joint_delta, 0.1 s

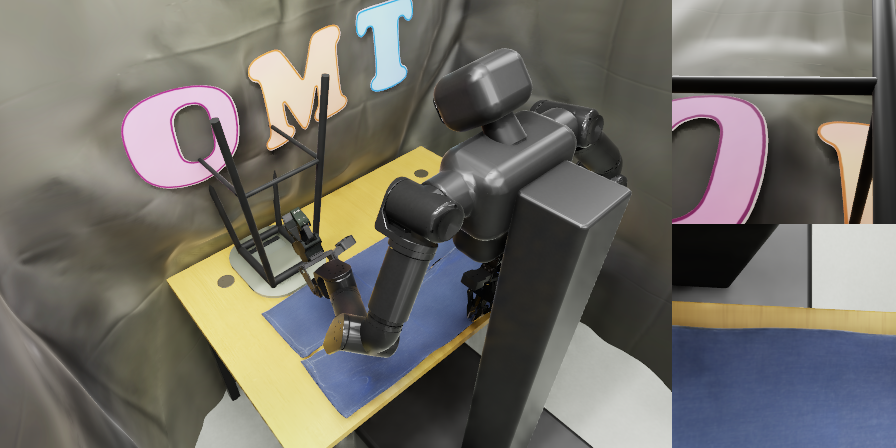R joints 12 -46 76 -131 19 57 20, 33 -48 29, -1 40 -92, 100 0 0, 10. L joints 8 32 -28 -93 -57 25 65, 448 272 338, 70 0 71, 71 1 -70, 69. Camera -491 762 1208, 62 -42 -66, -61 -79 -7

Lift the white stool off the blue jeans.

R501500500500500500498490 L502499500501501499501500
